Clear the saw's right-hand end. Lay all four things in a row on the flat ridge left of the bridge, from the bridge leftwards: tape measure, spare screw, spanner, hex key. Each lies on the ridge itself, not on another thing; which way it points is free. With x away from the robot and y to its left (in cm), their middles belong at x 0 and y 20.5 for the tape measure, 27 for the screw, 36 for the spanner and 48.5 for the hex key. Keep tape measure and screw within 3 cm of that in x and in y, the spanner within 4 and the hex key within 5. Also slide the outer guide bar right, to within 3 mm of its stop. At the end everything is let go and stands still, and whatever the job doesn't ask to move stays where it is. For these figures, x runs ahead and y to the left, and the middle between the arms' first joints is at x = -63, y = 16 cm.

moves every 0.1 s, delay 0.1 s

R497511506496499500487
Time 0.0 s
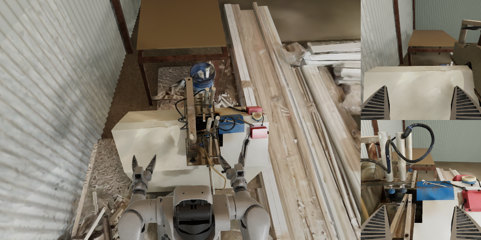C561 R566810360496539592600499505119e552757200 L439807358500537593600500501117e441753195

R493522512491499500487
R491524518489499500471
R490525521489498499478
R491522520490498499491
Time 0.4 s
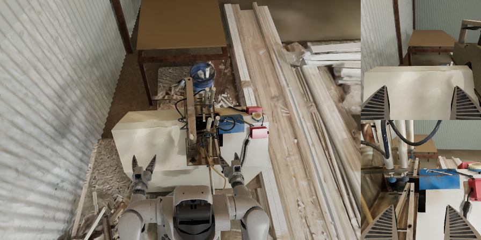C561 R563821364495552585600500506086e554769208 L439807358500537593600500501117e441753195

R492522521491498499482
R493524522491499499481
R494525520491499499491
R496522518494499499491
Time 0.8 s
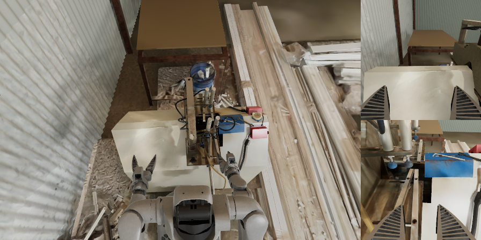C561 R559833370493564576600501508061e557788225 L439807358500537593600500501117e441753195

R498521516496499499490
R499519512497500500494
R499515509497500500500
R499512507
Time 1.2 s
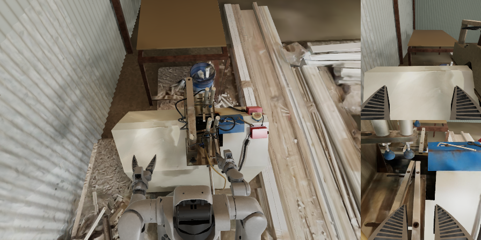C561 R557842375493569572600501509051e557795236 L439807358500537593600500501117e441753195

R500510506
R500508505
R501506504
R501505503
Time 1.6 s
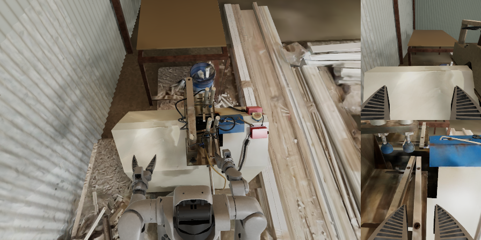C561 R557846376492570571600501509051e557796238 L439807358500537593600500501117e441753195

R501504503e504502504
R501505502e504502504
R499505502499499500500
R500505502
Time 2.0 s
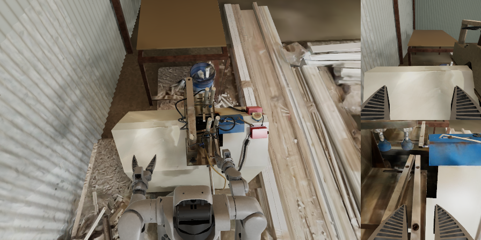C561 R557848377493571570600501509051e558796238 L439807358500537593600500501117e441753195

R499502503
hold
hold
hold
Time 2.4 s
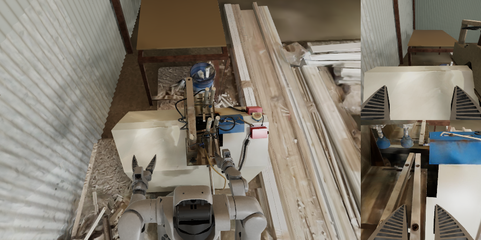C561 R557849377493571570600501510051e559797239 L439807358500537593600500501117e441753195

hold
R504500501
R509500501
R507500501
R505500501
R507500502
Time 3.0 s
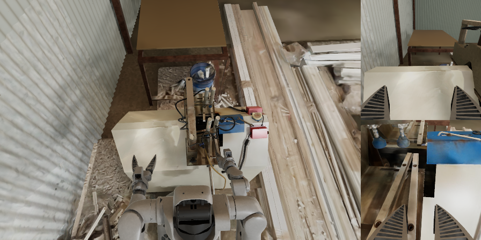C561 R559849378492571570599501510051e560797239 L439807358500537593600500501117e441753195

R509500502
R507499502
R506499502
R508500502
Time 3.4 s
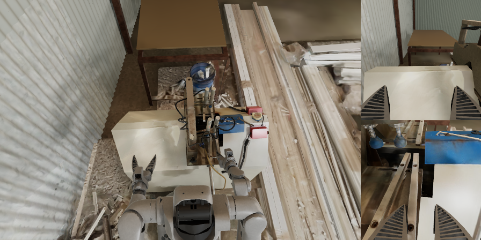C561 R561849378492571570599502510051e561797240 L439807358500537593600500501117e441753195

R509500501
R509500501
R506500501
R504500501
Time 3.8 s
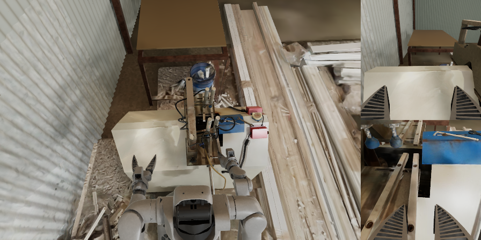C561 R563849378492571570599501510051e562797240 L439807358500537593600500501117e441753195

R503500501
R503500501
R502499501
R502499501
R502499501
R502499500
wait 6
R501488500
R501477499
R510467503498501499500
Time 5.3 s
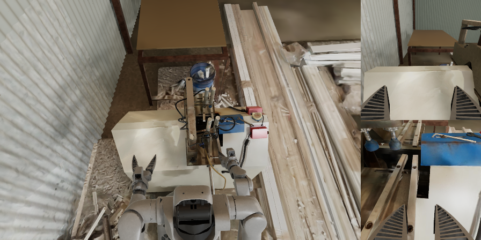C561 R564845378493571570600500510051e563798242 L439807358500537593600500501117e441753195

R508477507500501499500
R511475505498500498500
R506484501495500500500e577496530
R520482503493501498500e586491542
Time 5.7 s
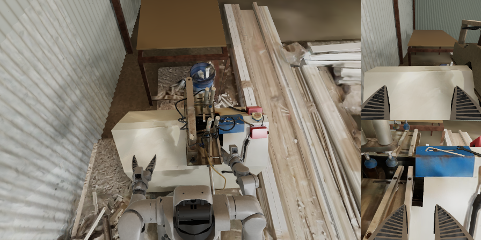C561 R567838381494570571600500508051e570800248 L439807358500537593600500501117e441753195

R532477507492502497500e587486552
R543471511491503496500e584481558
R551468515491503495500e604458553
R556466518491503495500e611438549
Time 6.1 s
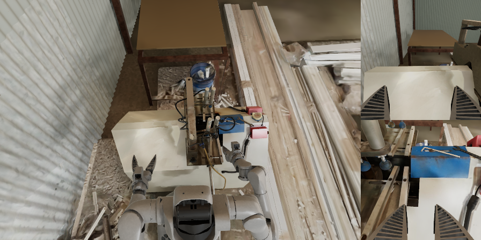C561 R571835382495574567600499508051e589796258 L439807358500537593600500501117e441753195

R560467519490504494500e602428544
R556472522491504494500e578431542
R547477525494504494500e551441537
R535483523495502496500
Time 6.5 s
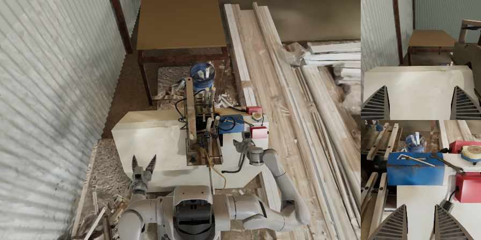C561 R589825390502581559600495504051e618777274 L439807358500537593600500501117e441753195

R525489522495501498510
R523489525496501499510
R522488527497501499507e517454526
R521487529497501499511e514453527
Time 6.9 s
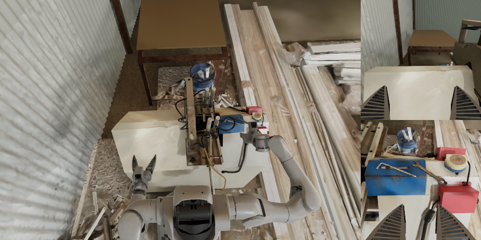C561 R600822399506585553600492502059e626762286 L439807358500537593600500501117e441753195

R522487531497501499510
R521479538500502499506
R520474542501502499510e488507543
R515479541500502500510
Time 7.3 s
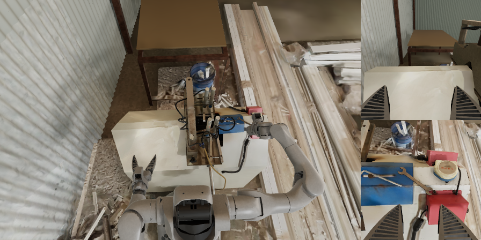C561 R609821409509588547599490500070e627752298 L439807358500537593600500501117e441753195

R513483539500503500506
R512488537499505498506
R513492536498507496506e481493542
R510492534499507496500e482488538
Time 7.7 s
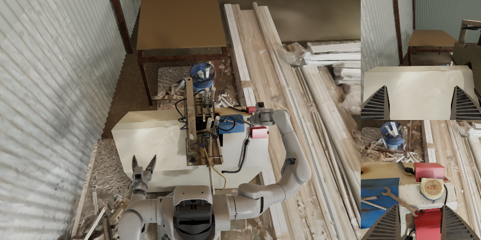C561 R617818423516589543599486494079e619755315 L439807358500537593600500501117e441753195

R514487534502510495500
R510499526500510495500
R508493524502509496500
R505490520503506497500
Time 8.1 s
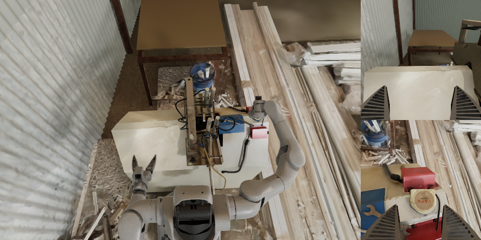C561 R622819432529588538596477482081e615750326 L439807358500537593600500501117e441753195

R502496514502503499500
R500505507
R501510502499501500500e501494502
R501510501e502492501
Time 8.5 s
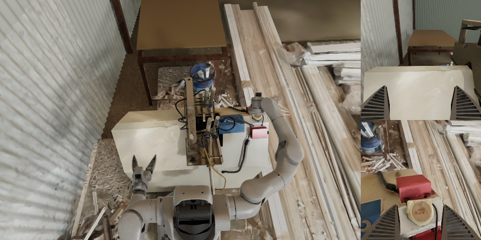C561 R624819437532586539594475477081e613746329 L439807358500537593600500501117e441753195

R500500506
R500503503
R500508501500500499500
R500509500
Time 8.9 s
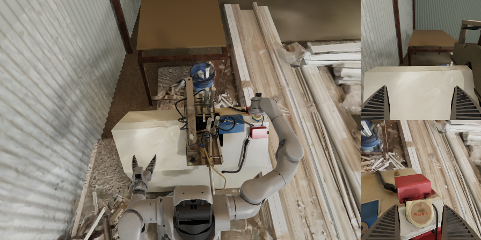C561 R625820438533586539594475476081e614744329 L439807358500537593600500501117e441753195

R500510499
R499509498e501496500
R499508497e502495500
R497498502
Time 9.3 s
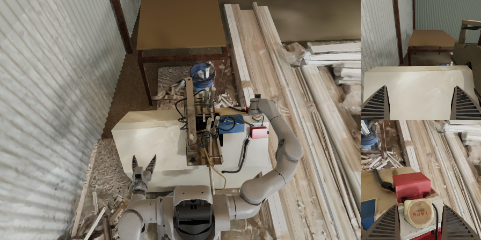C561 R626822438534586538593473476081e614744330 L439807358500537593600500501117e441753195

R496501500
R496504498
R497504498
R498503499
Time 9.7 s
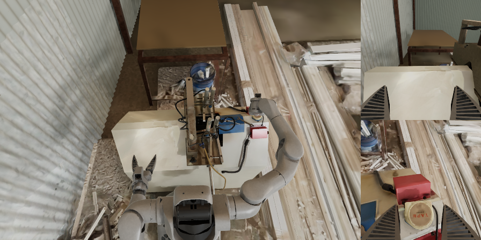C561 R626822439534586539594474476081e614743330 L439807358500537593600500501117e441753195

R499502499
hold
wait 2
R501507501
R503512503
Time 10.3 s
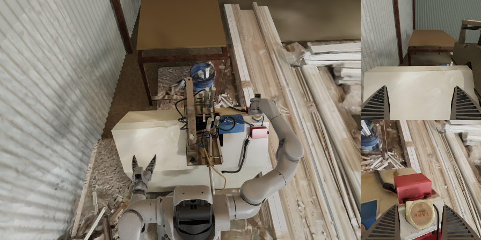C561 R625822438533586539594475476081e614743329 L439807358500537593600500501117e441753195

R507516502
R507517501
R506515500
R505513499
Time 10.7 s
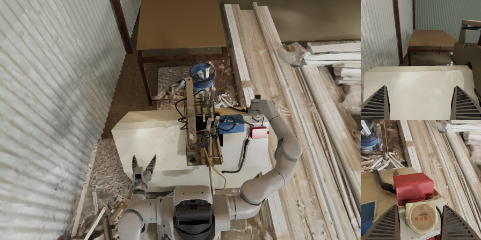C561 R626827440532586539594475476081e613745330 L439807358500537593600500501117e441753195

R504510499
R504509499
R504506499500501499460
R503504498499501499460e501497500
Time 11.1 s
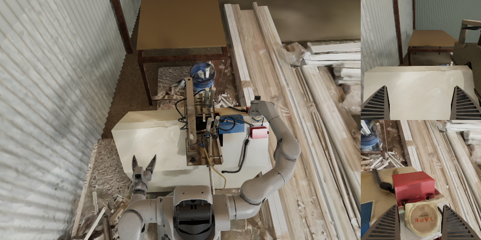C561 R627830440533586539594475476072e612746330 L439807358500537593600500501117e441753195

R502503498499500499460e501496501
R500500500500500500460
R500500500500500500460
R501507496499500500460
